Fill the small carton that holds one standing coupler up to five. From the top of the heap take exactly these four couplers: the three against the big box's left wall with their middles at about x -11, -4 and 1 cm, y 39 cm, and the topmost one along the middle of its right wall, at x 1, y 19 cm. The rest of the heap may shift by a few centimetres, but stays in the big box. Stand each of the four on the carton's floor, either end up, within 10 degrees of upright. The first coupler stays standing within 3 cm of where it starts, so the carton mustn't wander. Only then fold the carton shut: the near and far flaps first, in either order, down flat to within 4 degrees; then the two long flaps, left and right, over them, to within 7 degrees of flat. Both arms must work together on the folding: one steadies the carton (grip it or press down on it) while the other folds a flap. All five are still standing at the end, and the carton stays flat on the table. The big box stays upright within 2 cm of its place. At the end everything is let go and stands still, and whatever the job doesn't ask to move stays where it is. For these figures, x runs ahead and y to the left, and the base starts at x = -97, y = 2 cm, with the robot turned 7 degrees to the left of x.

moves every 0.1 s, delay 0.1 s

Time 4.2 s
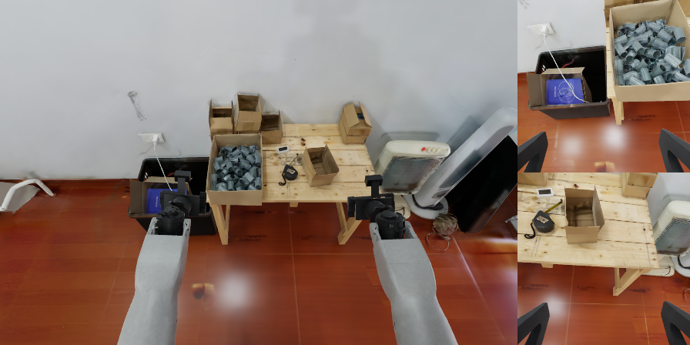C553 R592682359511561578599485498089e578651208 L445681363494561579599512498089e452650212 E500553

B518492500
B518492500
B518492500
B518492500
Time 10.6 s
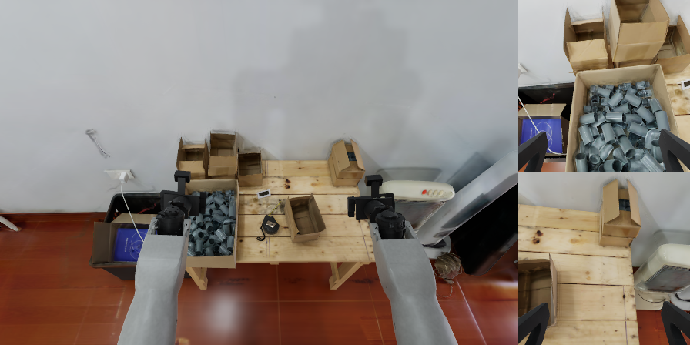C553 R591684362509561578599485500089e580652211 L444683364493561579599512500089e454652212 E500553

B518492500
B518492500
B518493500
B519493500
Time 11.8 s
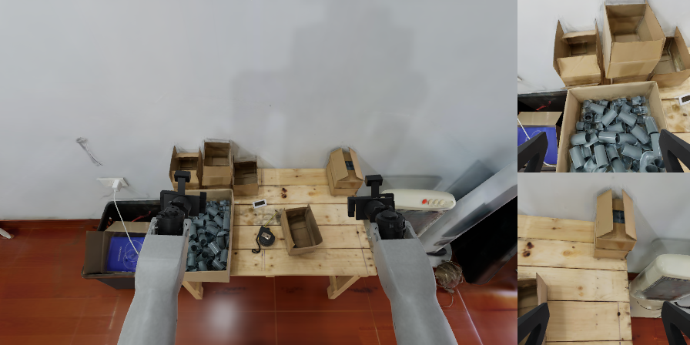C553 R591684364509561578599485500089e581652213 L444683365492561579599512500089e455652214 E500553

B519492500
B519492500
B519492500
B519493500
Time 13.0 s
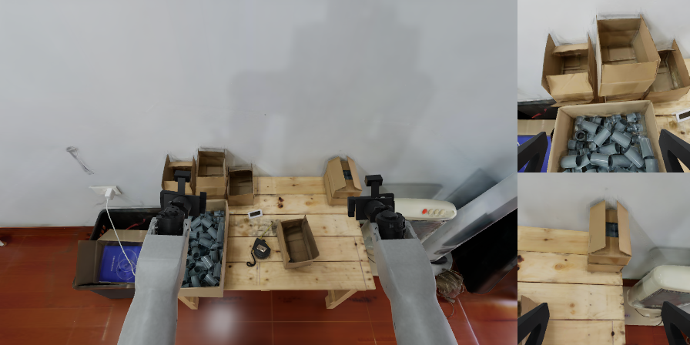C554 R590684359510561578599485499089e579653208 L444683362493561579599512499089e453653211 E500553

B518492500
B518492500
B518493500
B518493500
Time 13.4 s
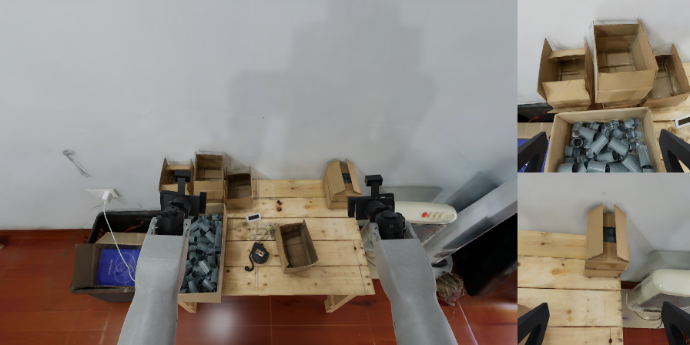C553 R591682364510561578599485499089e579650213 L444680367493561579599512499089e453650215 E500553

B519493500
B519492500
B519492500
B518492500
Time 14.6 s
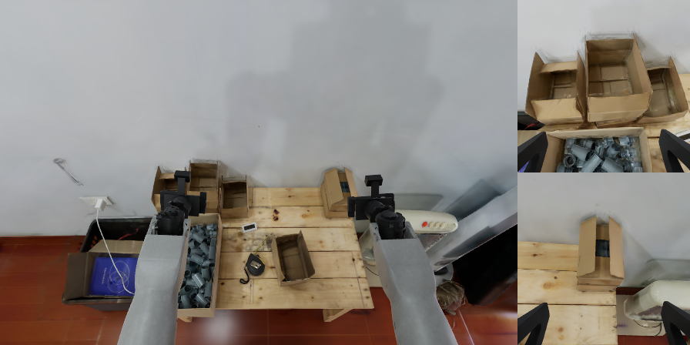C554 R589684361509561578599485500089e579652210 L442682362492561579599512500089e453652211 E500553

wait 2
R497503497 L498504497499499500500
R493505494499500501500 L496507493498497501500
R486510488496499502500 L492516486495494502460
R479515482495499503500 L491523480493492502460
R470521475494498503489 L487534471490490503465
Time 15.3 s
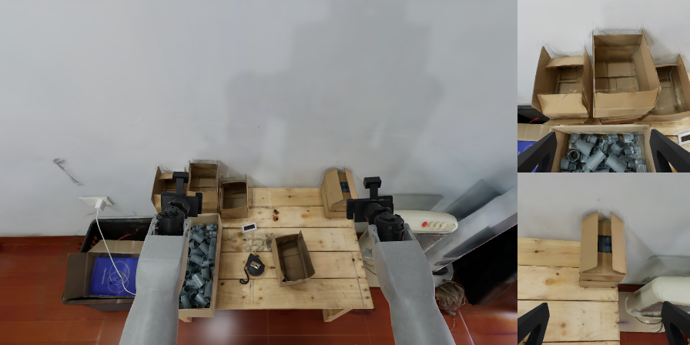C554 R587686358508563577599486501089e578652208 L440684360487563576599513506064e455652210 E500553

R463526469492498505489 L484542465488488504485
R460528465491497505488 L483546461486486504500
R461528465491498505494 L485546461486485503500
R461527466491498505490 L486545462487486503500
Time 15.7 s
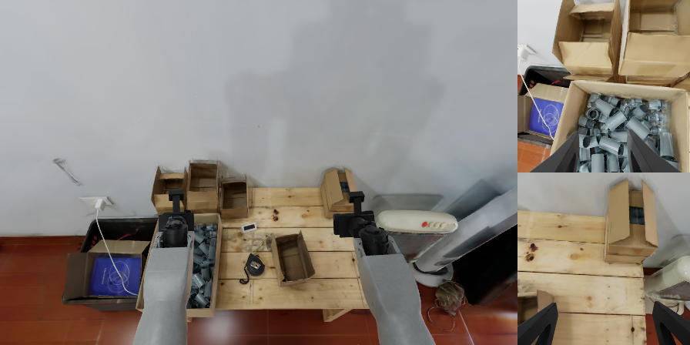C554 R573695347502571570600492505074e572652201 L431699346470574561595522521038e463652206 E500553

R460527465491498505494 L486545463487486504500e519499499
R459527465491497505490 L485545464487486504500e514499502
R461527465491498505493 L485544466488487503500
R462527466491498505490e493497484 L486540474489488503500
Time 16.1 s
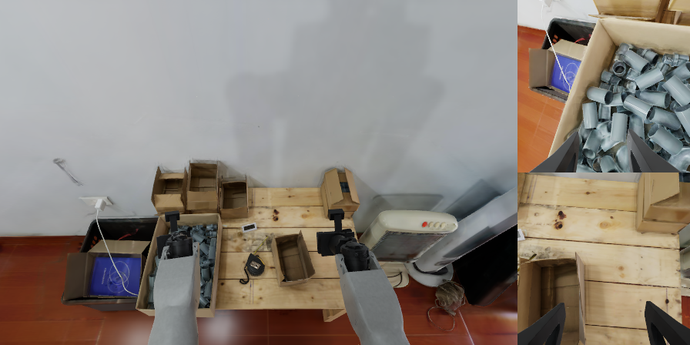C554 R556706332494580560600500509059e566651193 L422719329452580536586535536038e471652207 E500553

R461527466491498505494e495497485 L491538481490490502500
R467525469492498504490 L496528495494493501500e499500518
R475523473493499503493 L497521502496495501500e492501517
R479517479494499503500 L495515503498497500500
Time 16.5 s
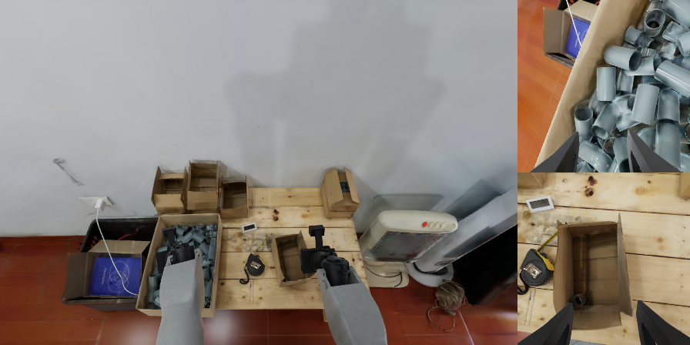C554 R543715321488585551599507511046e563650188 L421733323448583521582540542038e474652212 E500553

R483512484496499502500e504500496 L490510502498498502500
R490506492e507500498 L495504502
R499504496 L499502501
R506502500 Le495501499
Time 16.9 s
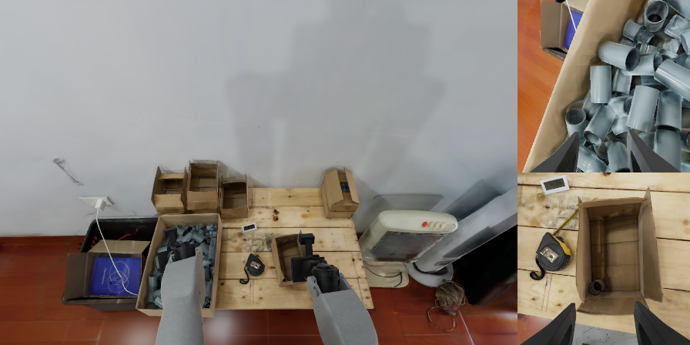C554 R536718317484586548599511513046e562649186 L418736323447583518580542542038e472652215 E500553

R503501500 Le495501499
L497500501
hold
hold
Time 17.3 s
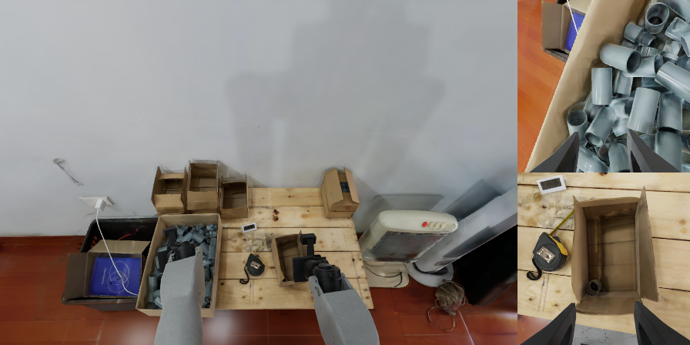C554 R537718317485586548599510512046e563649186 L418735323446582518580543542038e471652215 E500553

hold
L497503500
L495506501
L491513502
Re511501502 L488518504501500500500e480501508
Re514502503 L485521505e476500510
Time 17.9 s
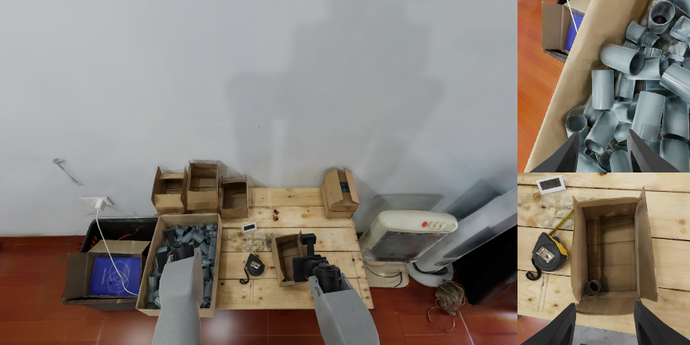C554 R537718317485587548599510512046e563649186 L416739323446582519580543543038e469652216 E500553

R502500500 L478521504500501502500
R500499502 L480519504
R497498502 L484518505501501501500
R498499501 L489514505
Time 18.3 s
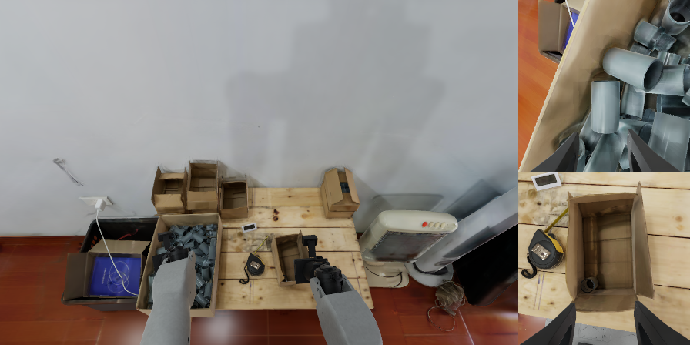C554 R538719316486587547599509512046e566650186 L409748325446582520580542543038e462652221 E500553

R499499501e514501504 L492513504
Re515501504 L494509504
R503500501 L495507504
R504501501 L496504503
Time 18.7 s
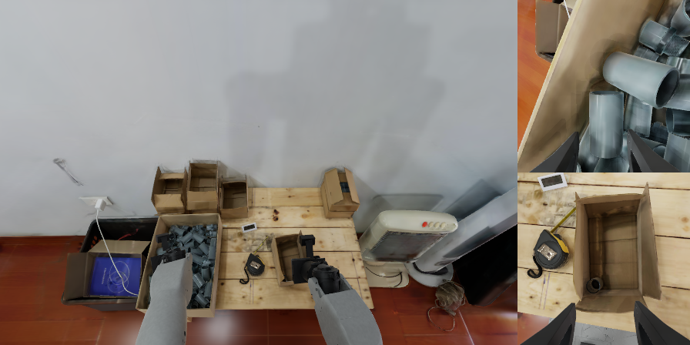C554 R538718316485587548599510512046e569650187 L406753326446582520580542543038e459651225 E500553

R498500499 L496504502
R498500499 L497504502
Re512501503 L498504502
Re514501504 L499503501500500499493
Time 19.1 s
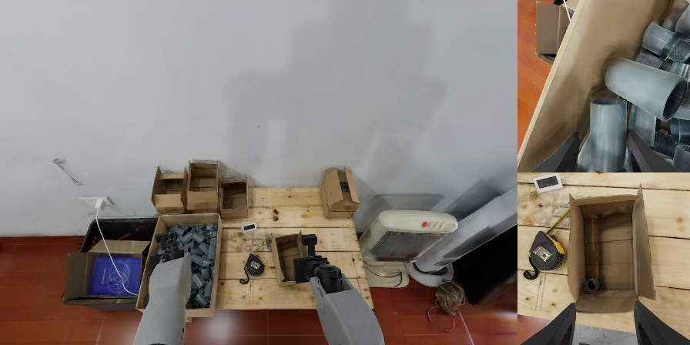C554 R537719316485587547599510511046e570650187 L404754326445581520579543543038e458651227 E500553

R503500501 L501502501500500499493
L501501500500500500486
R498500499 L500500500500500500490
R498500499 L500500500500499501492e495500499
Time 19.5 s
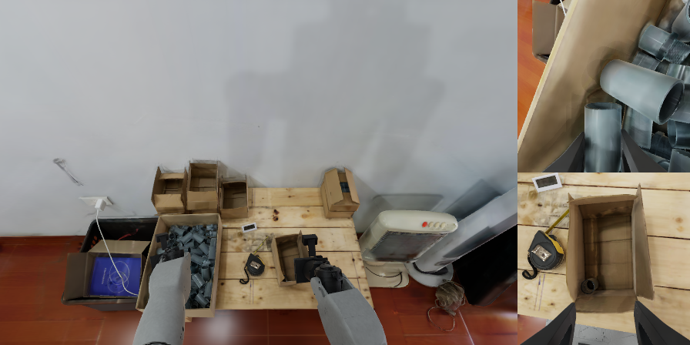C554 R538719316486587548599510512046e573650188 L405754327447582521580542543026e458650228 E500553

Re511501504 L500500499500500500493
R497500500499498502500e517501506 L500493498500500500494
R497500501499495503500 L505488497500500500494
R495499502498493505500 L512479498500500501504
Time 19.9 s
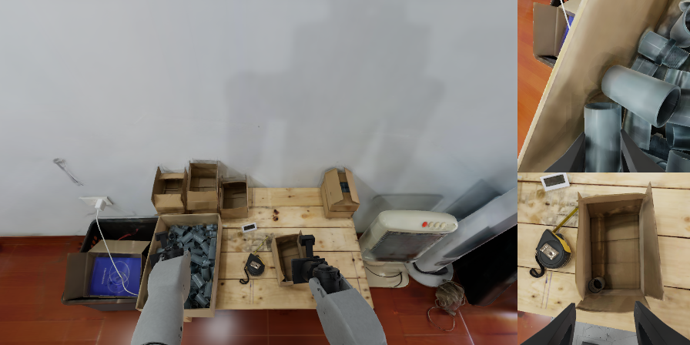C554 R536718317482586547598513515046e577650190 L405751329446581521580542543026e457651225 E500553

R491499501497490507500 L517476494
R489500500497488508500e536499520 L526470492501503499500
R490500501498488508500e540498523 L531464492502506498500
R494500503498488507500 L537465491504511498500
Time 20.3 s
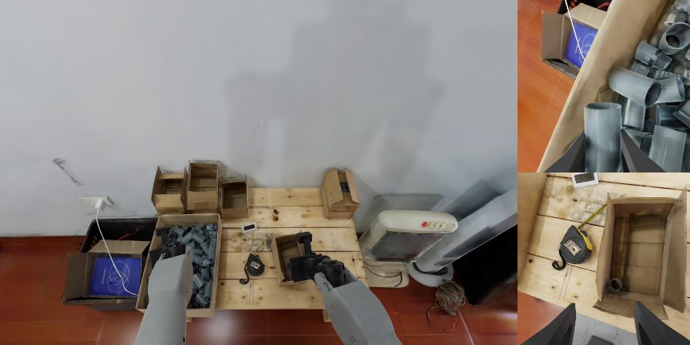C554 R529717316463585539592526530046e587650196 L411737327446581524581541541026e459652215 E500553

R495500504498488507500 L544470490505515498500
R492499503497488508500 L551483488507521498500
R491499503497488509500 L550492485509524498500
R491499503497488509500e533491533 L549497484510527498500e456491455
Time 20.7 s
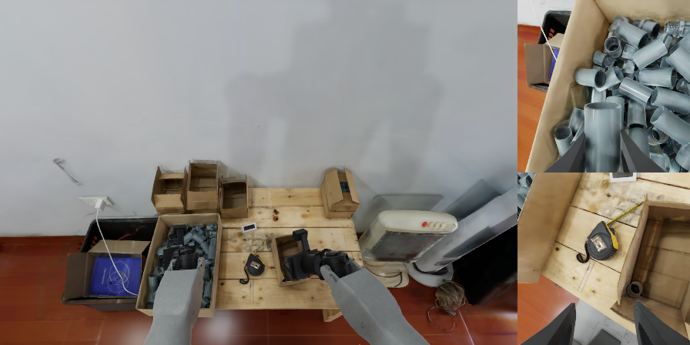C554 R526717317449581529583537542046e597649205 L430728327457579544590535525026e456651200 E500553

R492499504498489508500e533490536 L549498484510528499500e453489463
R497498507498488508500 L548496486511529499500
R497499508498489508500 L550496486511529498500
R494499508498489508500 L551495488511529498500
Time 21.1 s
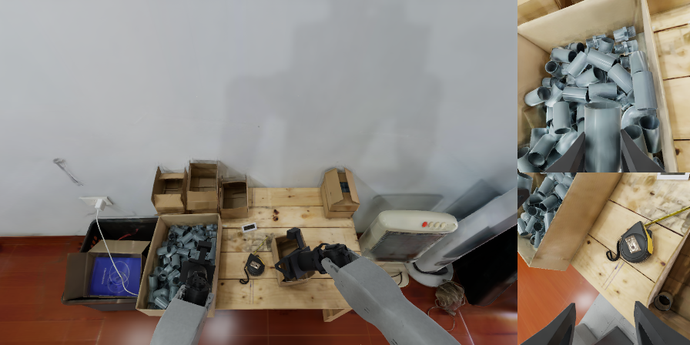C554 R520716316433573515567551554046e607646217 L451728321482571568595531492026e441648186 E500553

R491499504498489508500 L552494489512529498500
R490499503498488508500 L551495489512529498500
R491499505498489508500e506491535 L551496489511528498500
R492499508498489508500e503491536 L550497490510527498500
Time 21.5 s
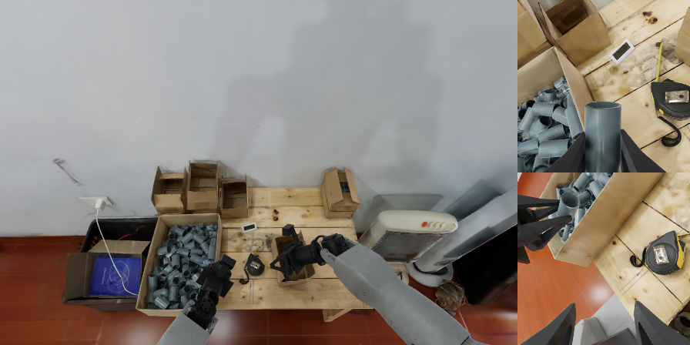C554 R514715315422563499549561563046e609643229 L474725318517558580585533458026e428644185 E500553

R493497510498489508500 L551495492511527497500
R494498509499492506500 L542495494509522497500
R492498507500494506500 L533497496507516498500
R494500502499496504500 L519498497504509499500
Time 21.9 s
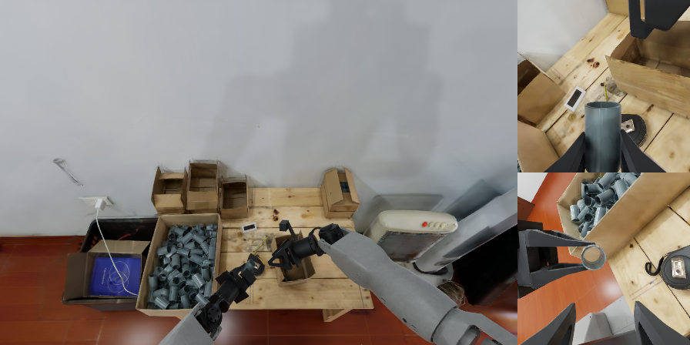C554 R511714318417554486532567567046e608640241 L494723314547546576567538436026e423643190 E500553

R497503500 L508500498501503499500
R500502500 L503501497
R500502498 L503502496
R500502499 L503502496
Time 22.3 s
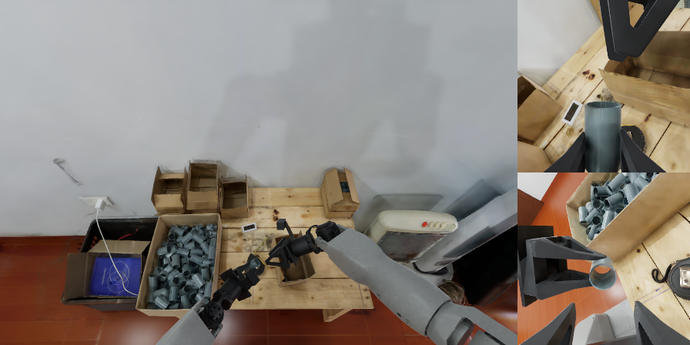C554 R509714318416552483528568568046e606640243 L496722315551544575563540434026e423643193 E500553

R500502499 L502502496
L502502496
L503501496
L502501497
hold
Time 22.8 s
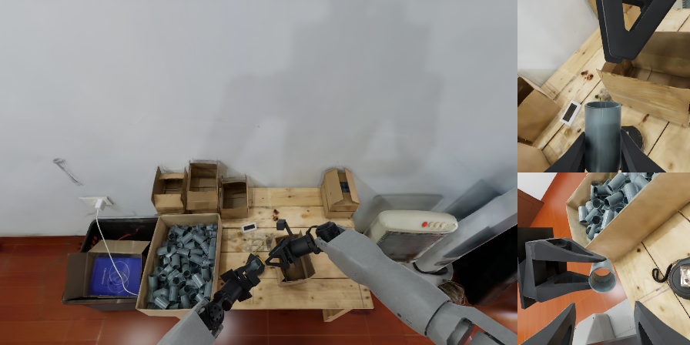C554 R509714318416552483528568567046e606640243 L497722315551544574563540433026e423643193 E500553

hold
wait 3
R497501499
R494503498
R487506496
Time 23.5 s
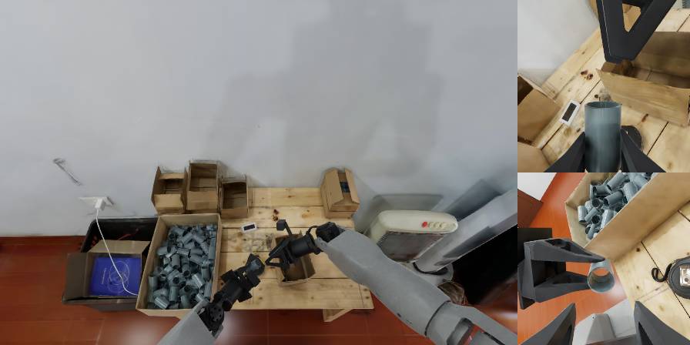C554 R509714318416552484529568567046e606640243 L497722315551544574563540433026e422643193 E500553

R481507495
R477508494
R478508495
R483507497
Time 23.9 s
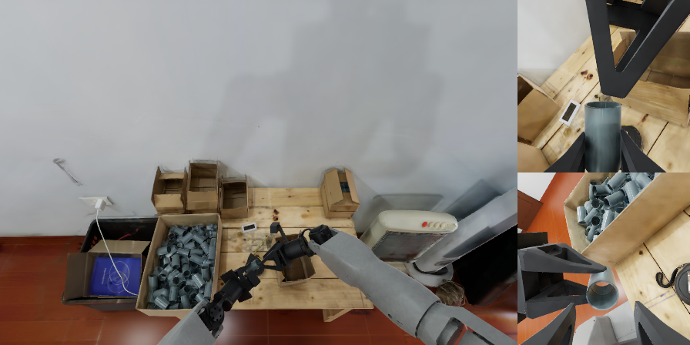C554 R504717316416552483529569567046e602642243 L497722315551544574563540433026e422643193 E500553

R487506498
R492503499501500500484
R496502499501500500484
R497500500500500501481
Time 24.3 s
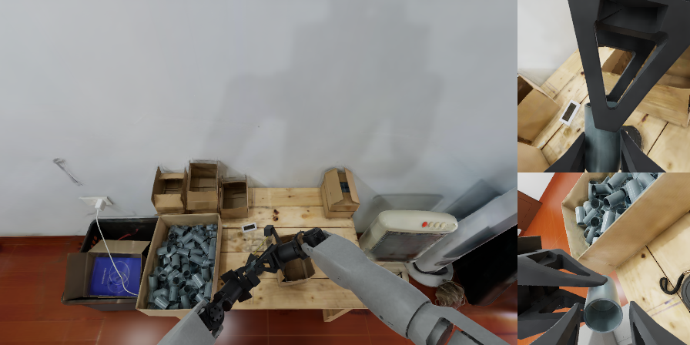C554 R500720315416552483530568567034e598643243 L497722315551544574563540433026e422643193 E500553

R498499500500500501490
R498500501501500500493 L500500500500500500514
R499500500501500500493
R499499500501500500493 L499500499500500500512
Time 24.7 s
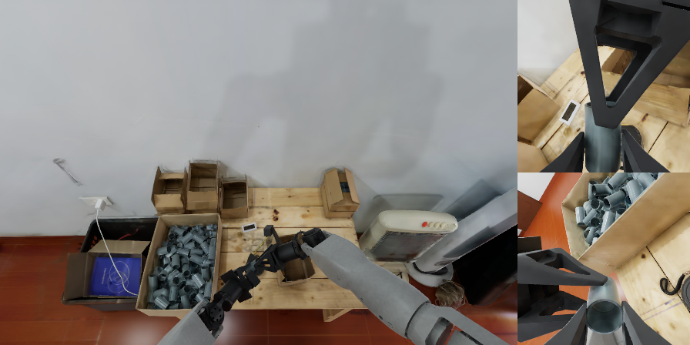C554 R500720315416552484530568567026e598643243 L497722315551544574563540433033e422643193 E500553

L498499498
R502500503500502498490 L493495491
R507501506499504495490 L488492486
R515500511499509489504 L472496481497495500489
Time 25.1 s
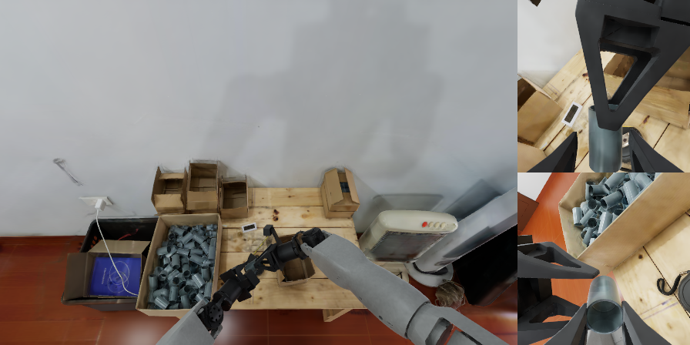C554 R500720317418555486533567566026e599643242 L496719313552542575563540434041e420642190 E500553

R521499517499513485500 L458501481494490501489
R524499516499514484490 L444506485491484501494
R523500515499514484490 L438510488489480500500
R521500513498514484504 L435512490488477500500
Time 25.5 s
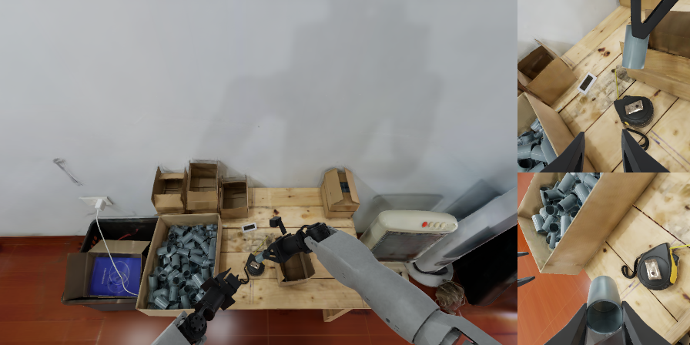C554 R509720325430571500558557558026e600644239 L478720309538549578574534443029e415638183 E500553

R519500514498514484500e492505491 L436512490487477500500
R516502515499514484490e496501501 L438512490487477500500
R518504516499514484490 L438511491488477500500
R522506521499514483504 L440511491488477499500
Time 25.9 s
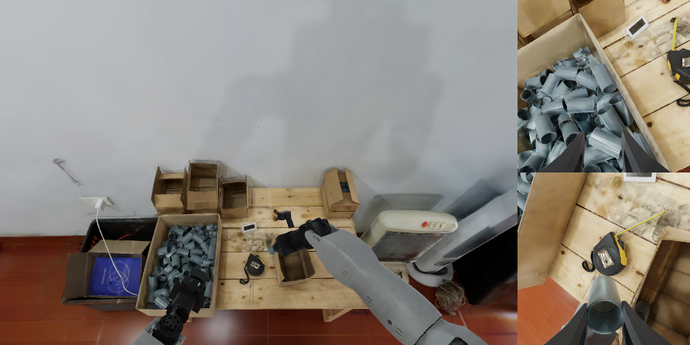C554 R519722332452587512582540541026e598645236 L449724307510563577590527466029e415635175 E500553

R522506524499514483500e493498516 L441511492488477499500
R522506526500514484490 L440512492488477499500e520508495
R521509524500514484490 L440512493488477499500e521510500
R511515515499511488504 L450517495490479499500
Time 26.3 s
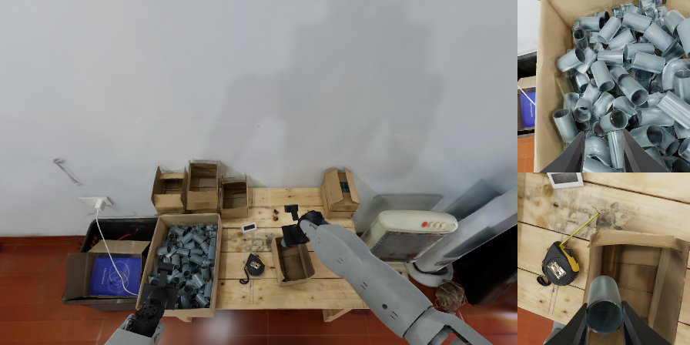C554 R532725343483596521597513520026e593645241 L418727303483576562597523498029e420637174 E500553

R504520506499508492500e489497515 L461521498491483499500
R500523502499504496490e502494518 L479529504494488499500
R506521506 L489531510497491499500
R512513513502502498504 L495529510498494499500
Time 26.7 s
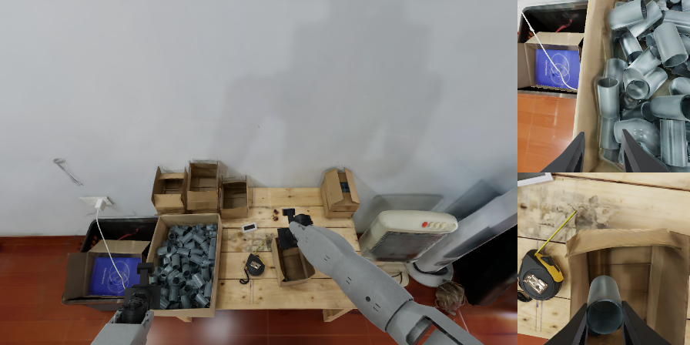C554 R529735341489598518599508514026e588645244 L406737301474582551596523513029e425641178 E500553

R507509508 L498526508498495500500
R501505502500500500490e508494511 L500515506499497500500
R499502500e511494511 L502507504
R504497505501500500504 L503501503
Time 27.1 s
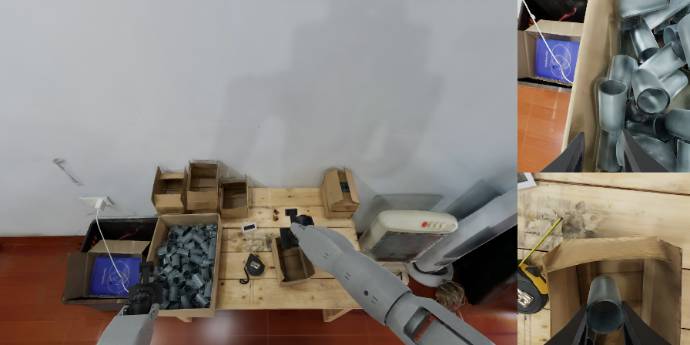C554 R530739341490598518599508513026e589643248 L405745305471583547595523518029e430644185 E500553

R508495510 L502501501
R505497505501500499490 L501502500
R502499502 L501502499
R500499501500500500504 L502501499
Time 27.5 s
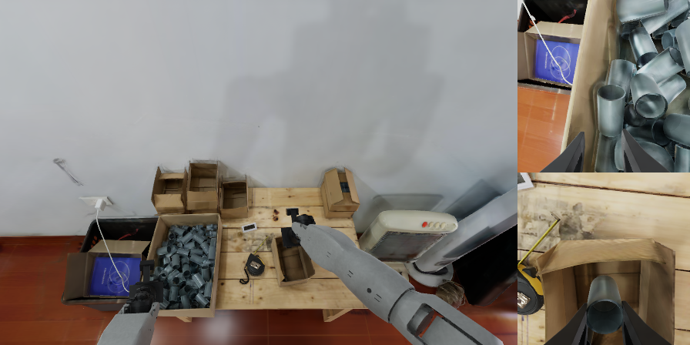C554 R533739344491598520599507512026e590643249 L404745305470583547595523519029e430645186 E500553

hold
R500500500500500500490
hold
hold
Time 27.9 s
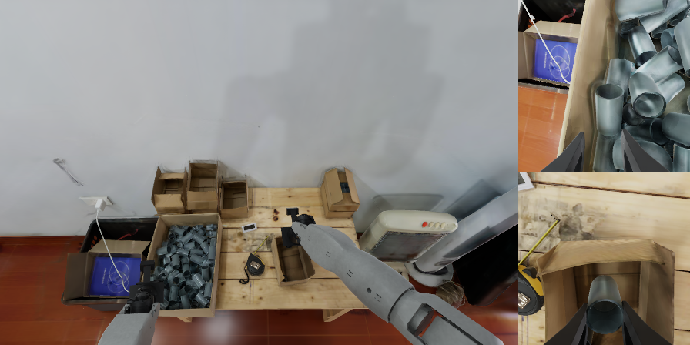C554 R533738344491598520599506512026e590642250 L405745305471583547595523519029e430645186 E500553

R499504501 L500502501
R499508501 L500505502
R498517502 L500510503
R497525500501500499490 L500513504
R497530499e487497513 L499512507
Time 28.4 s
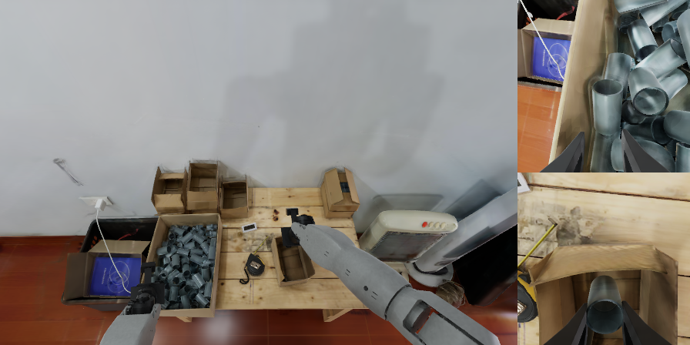C554 R533742345491597521599506512026e588642251 L405749304471583547596523519029e430645187 E500553

R497531499e484496514 L497510507
R500528503 L496508507
R502525505 L496507507
R499519503 L497506506
